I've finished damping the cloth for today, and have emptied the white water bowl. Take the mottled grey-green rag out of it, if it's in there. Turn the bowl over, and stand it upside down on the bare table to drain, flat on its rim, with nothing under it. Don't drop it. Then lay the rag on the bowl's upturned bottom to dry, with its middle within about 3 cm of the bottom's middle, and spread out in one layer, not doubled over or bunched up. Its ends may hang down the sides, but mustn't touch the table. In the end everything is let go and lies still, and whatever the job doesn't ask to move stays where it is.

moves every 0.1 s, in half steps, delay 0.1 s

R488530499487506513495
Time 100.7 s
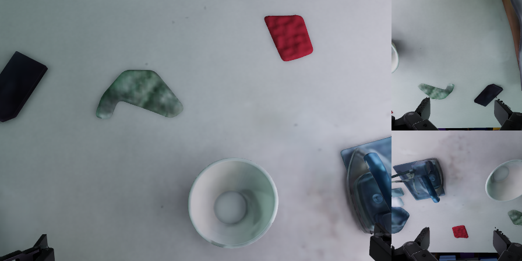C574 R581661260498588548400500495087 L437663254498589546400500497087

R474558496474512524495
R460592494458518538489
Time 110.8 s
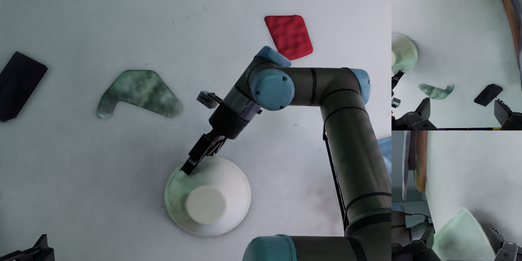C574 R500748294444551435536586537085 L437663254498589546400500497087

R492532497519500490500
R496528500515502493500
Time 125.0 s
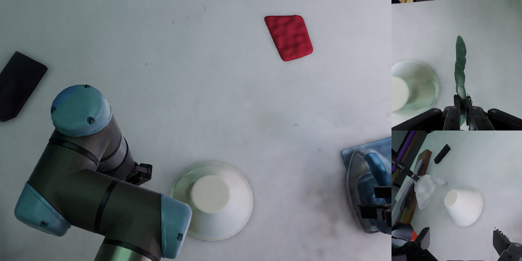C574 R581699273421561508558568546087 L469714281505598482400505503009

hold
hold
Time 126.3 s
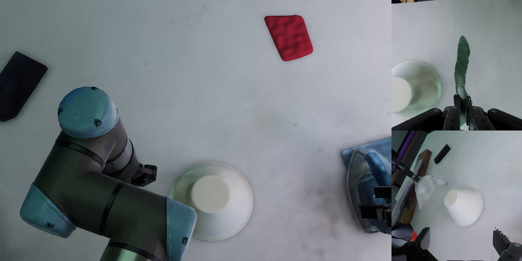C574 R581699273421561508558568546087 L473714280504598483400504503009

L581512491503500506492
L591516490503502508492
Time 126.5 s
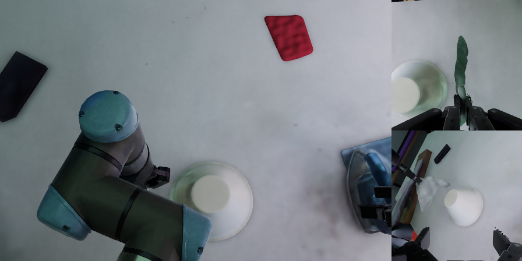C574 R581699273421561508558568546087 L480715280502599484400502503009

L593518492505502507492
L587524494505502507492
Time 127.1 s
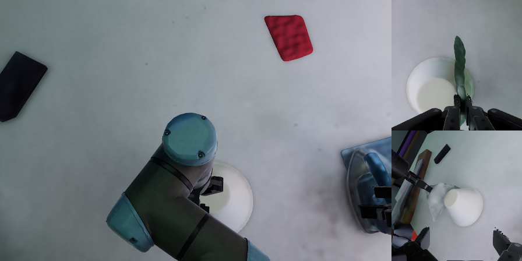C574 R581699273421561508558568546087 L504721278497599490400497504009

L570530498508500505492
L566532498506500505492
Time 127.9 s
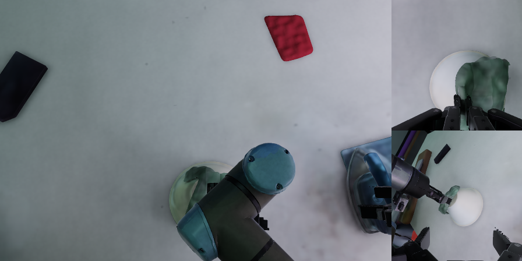C574 R581699273421561508558568546087 L525733278489599499401489503009

L524524498504502504492
L518520500502502504492
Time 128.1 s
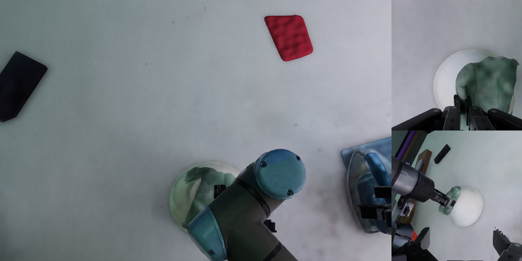C574 R581699273421561508558568546087 L528735277487599501401487503009

L508512501
L504506502
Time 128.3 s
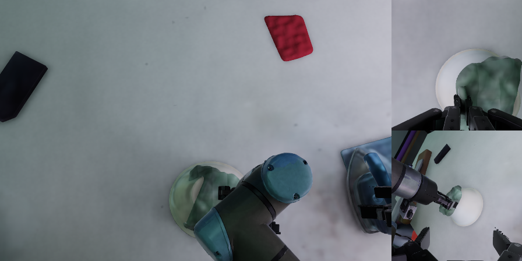C574 R581699273421561508558568546087 L529737277486599501401486504009

hold
hold
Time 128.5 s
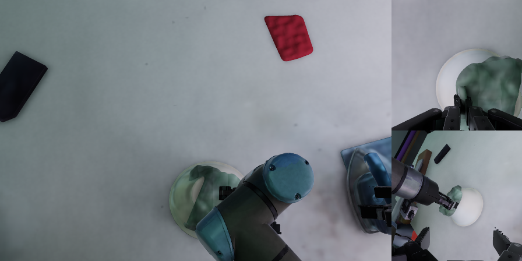C574 R581699273421561508558568546087 L529737278486599501401486504009

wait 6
L502498498500500500514
L506498499500500500509
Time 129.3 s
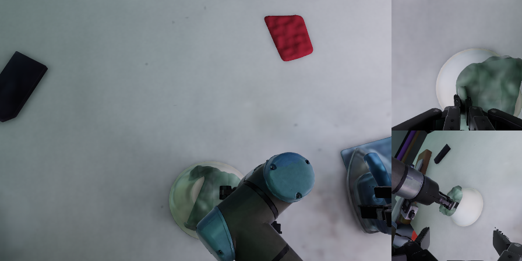C574 R581699273421561508558568546087 L529737278486599501401486504009

L514492499500498500520
L522488500500498500511
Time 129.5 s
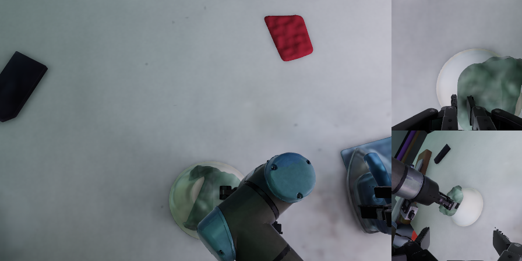C574 R581699273421561508558568546087 L530736278486599501401486504019

L516470499500500500509
L508456499
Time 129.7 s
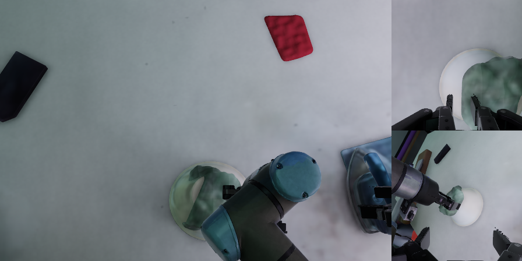C574 R581699273421561508558568546087 L532735278486599500401486503028

L492438499
L482432500
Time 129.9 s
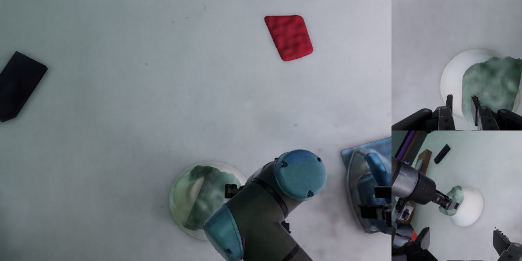C574 R581699273421561508558568546087 L531730277486599500401486504028

L444440503500500496505
L411452506501500494505
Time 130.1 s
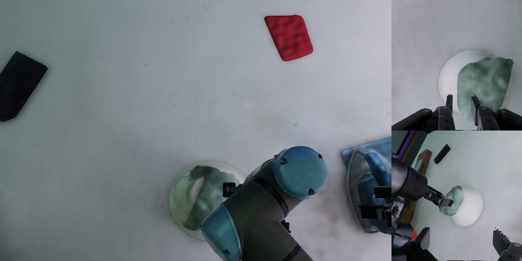C574 R581699273421561508558568546087 L528723278486599501401486504028

L385464506501500492509
L383466508501500492505
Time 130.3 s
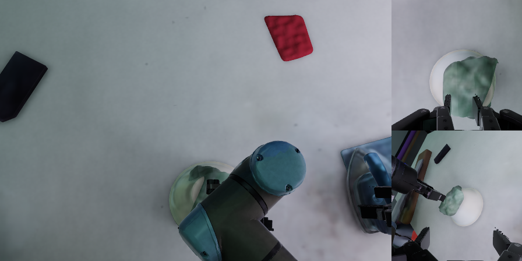C574 R581699273421561508558568546087 L518720278489599501401489504033

L379466507499500492509
L379466507499500492505
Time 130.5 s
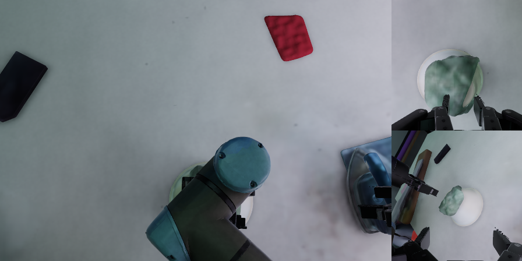C574 R581699273421561508558568546087 L507717279491600501400491504037

L377466505499500492509
L379468505501500492500
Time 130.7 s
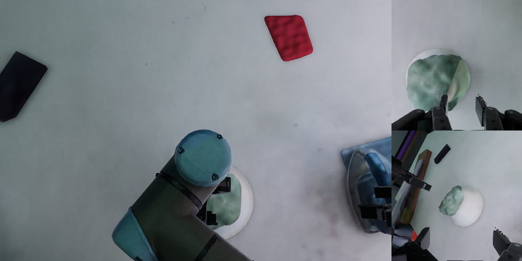C574 R581699273421561508558568546087 L496714280494600500400494504042

L379468505499500492508
L379468505499500492505
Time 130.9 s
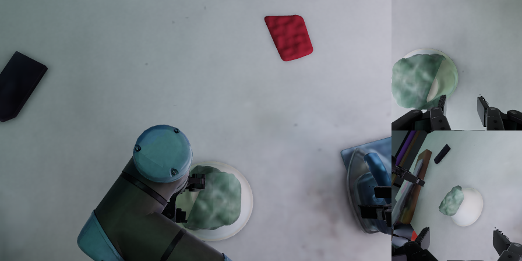C574 R581699273421561508558568546087 L484711281496600500400496504046

L403474504499498494506
L427478504
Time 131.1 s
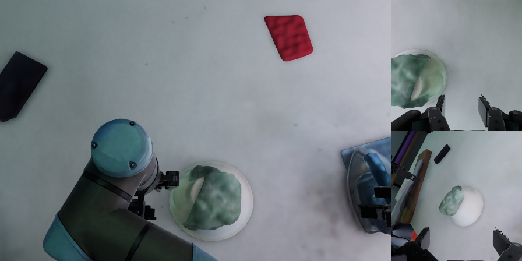C574 R581699273421561508558568546087 L474708281498600499400498503050

L466488501
L486492501
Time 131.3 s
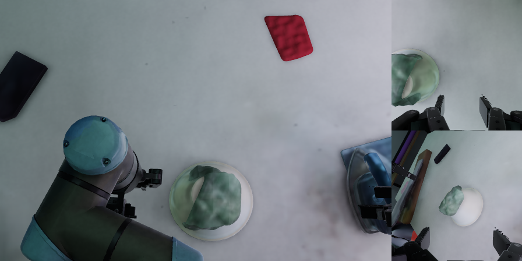C574 R581699273421561508558568546087 L470707281499600499400499503052

hold
hold
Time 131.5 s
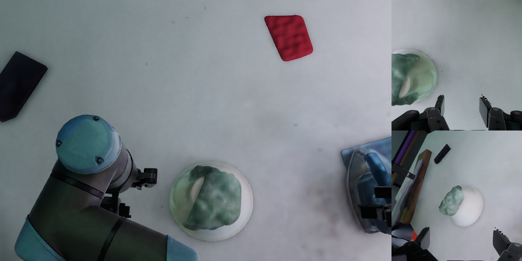C574 R581699273421561508558568546087 L470707282499600499400499503052

hold
hold
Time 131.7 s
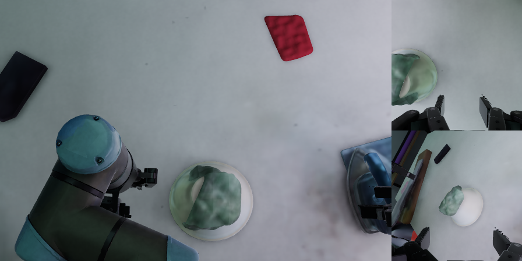C574 R581699273421561508558568546087 L470707281499600499400499503052

hold
hold
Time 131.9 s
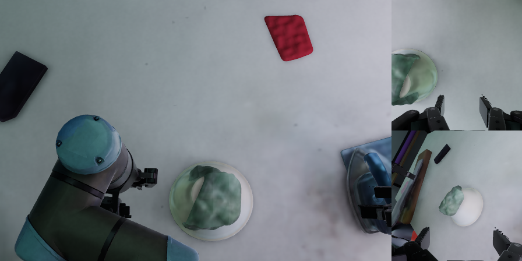C574 R581699273421561508558568546087 L470707281499600500400499503052

hold
hold
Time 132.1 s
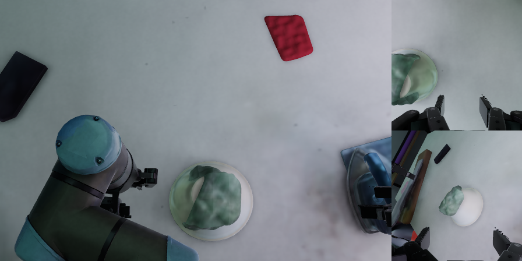C574 R581699273421561508558568546087 L470707281499600500400499503052

hold
hold
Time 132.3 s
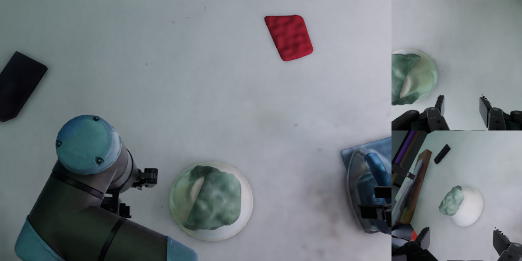C574 R581699273421561508558568546087 L470707281499600500400499503052

hold
hold
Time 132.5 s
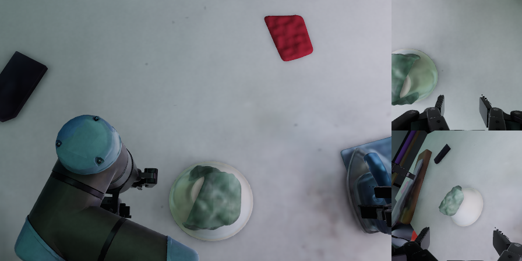C574 R581699273421561508558568546087 L470707281499600500400499503052

done
